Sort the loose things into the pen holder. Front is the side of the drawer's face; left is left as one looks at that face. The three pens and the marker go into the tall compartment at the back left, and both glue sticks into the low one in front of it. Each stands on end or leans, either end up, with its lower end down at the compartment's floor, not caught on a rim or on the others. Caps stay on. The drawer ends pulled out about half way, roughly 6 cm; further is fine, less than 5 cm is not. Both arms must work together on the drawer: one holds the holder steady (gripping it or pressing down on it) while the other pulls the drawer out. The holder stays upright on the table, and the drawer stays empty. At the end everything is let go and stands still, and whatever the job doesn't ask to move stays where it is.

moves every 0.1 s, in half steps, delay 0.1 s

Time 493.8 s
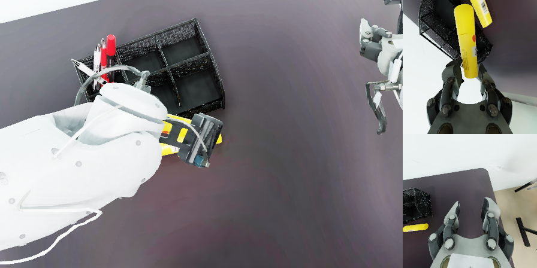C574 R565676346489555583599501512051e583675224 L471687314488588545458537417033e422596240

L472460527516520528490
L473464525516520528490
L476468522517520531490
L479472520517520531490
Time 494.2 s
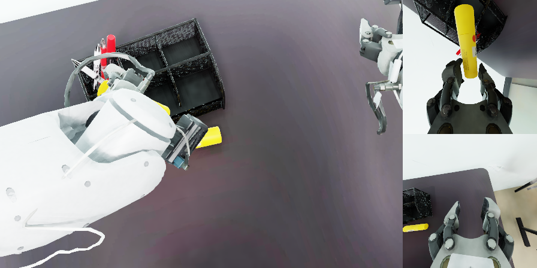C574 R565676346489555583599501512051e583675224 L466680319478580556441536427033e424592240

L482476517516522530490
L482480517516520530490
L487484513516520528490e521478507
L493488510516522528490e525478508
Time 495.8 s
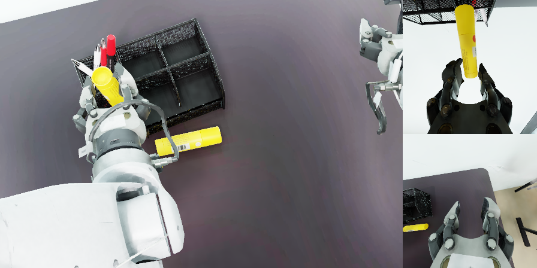C574 R565676346489555583599501512051e583675224 L464677323474535590404501472032e438591245

L501496503
L501496503
L499496502
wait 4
L499506497497502510490
L499512496494504517490
L499540502494504511490
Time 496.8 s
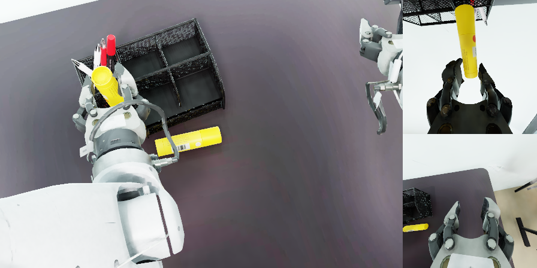C574 R565676346489555583599501512051e583675224 L464677323473535590404497473032e438591245

L497562510
L498570508
L503560505
L505550504
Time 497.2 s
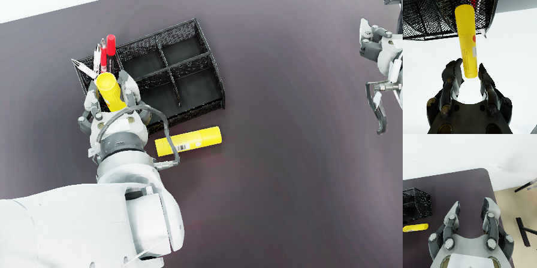C574 R565676346489555583599501512051e583675224 L464689325473535590404494474032e442599247

L502530501
L503524499
L504526501e516518503
L504528499
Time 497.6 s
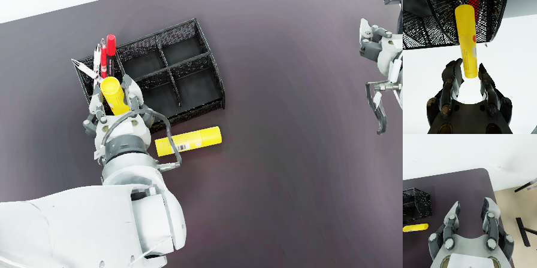C574 R565676346489555583599501512051e583675224 L464693326473535590404494474032e444603247

L502522501
L502520501
L503518499
L503520499
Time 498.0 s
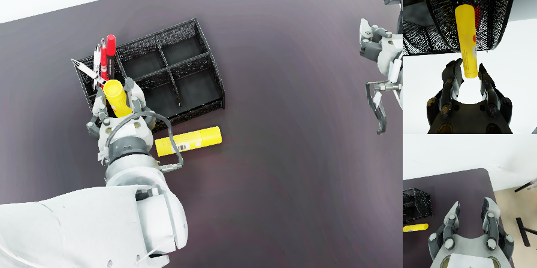C574 R565676346489555583599501512051e583675224 L464697326473535590404493474032e446606247

L503518499
L503512499500500500514
L503508499500500500510
L503504499500500500508
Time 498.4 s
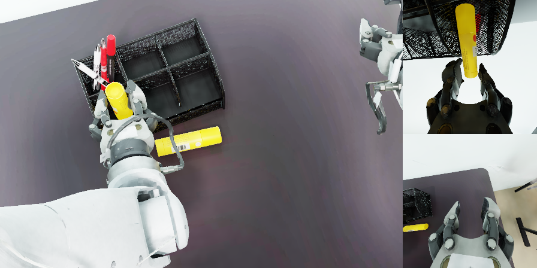C574 R565676346489555583599501512051e583675224 L464699326473535590404493474041e447609247

L503504497
L501504496
L501506496
L501504498
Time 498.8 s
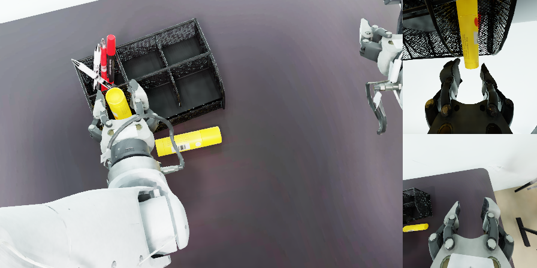C574 R565676346489555583599501512051e583675224 L464699326473534590404493474041e447609247

hold
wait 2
L508482482499498497500
L514462463
L519460462494492486500
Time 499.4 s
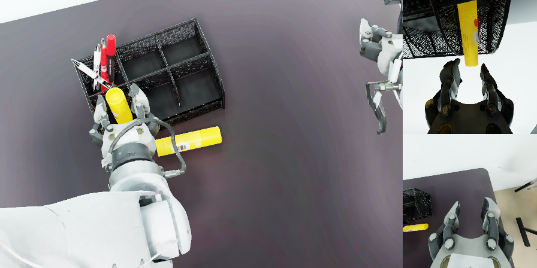C574 R565676346489555583599501512051e583675224 L465698323473535589404494473041e446607247

L515470467490484474500
L516476478491480470500
L514484481491480470500
L514490483490480467500
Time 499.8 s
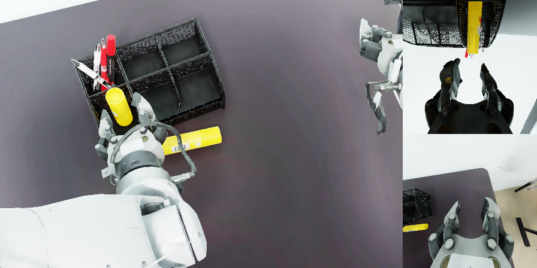C574 R565676346489555583599501512051e583675224 L468693316470547583408508462041e441601247

L513494485489480469500
L513494487491480470500
L515498486489480469500
L513502487489480469500
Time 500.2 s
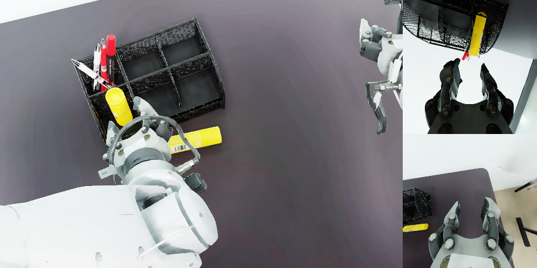C574 R565676346489555583599501512051e583675224 L471693313470560574418524448041e436600245

L514502490489480469500
L513508487489480469500
L514508490489478469500
L512512489489478469500
